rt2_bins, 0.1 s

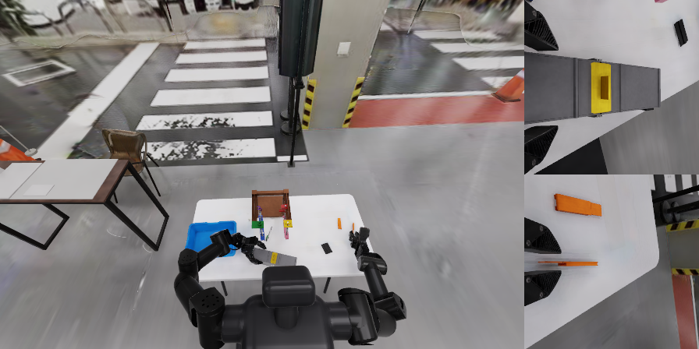R 524 -534 33, 77 -21 -61, -27 -96 0, 20. L 390 67 47, -19 -68 -71, -96 27 -1, 83. Camera -84 47 1376, 65 1 -76, -2 -100 -3

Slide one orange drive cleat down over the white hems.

0 129 128 126 128 128 128 206 128 128 128 128 128 128 50
